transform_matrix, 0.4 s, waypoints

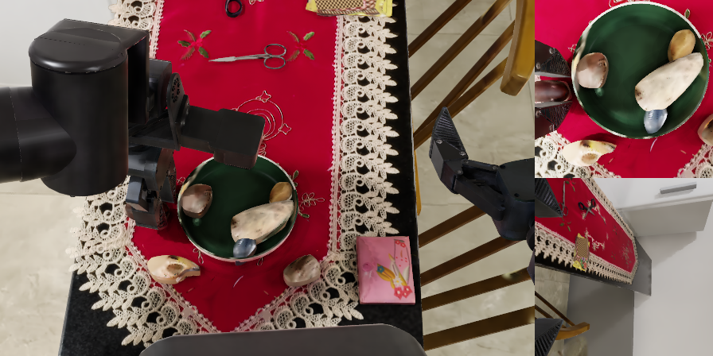R 479 -217 204, 95 15 -25, 15 -99 -2, 103. L 457 136 19, 1 0 -100, -98 21 0, 28. Camera 0 -5 879, 50 1 -87, 0 -100 -1
right matrix: 0.255 0.154 0.955 0.479 0.021 -0.988 0.154 -0.217 0.967 -0.019 -0.255 0.204; gripper: 0.103
left matrix: -0.211 -0.977 0.005 0.457 -0.978 0.211 0.002 0.136 -0.003 -0.005 -1.000 0.019; gripper: 0.028

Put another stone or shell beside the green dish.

left matrix: -0.205 -0.979 -0.001 0.459 -0.979 0.205 0.002 0.126 -0.002 0.002 -1.000 0.048; gripper: 0.034
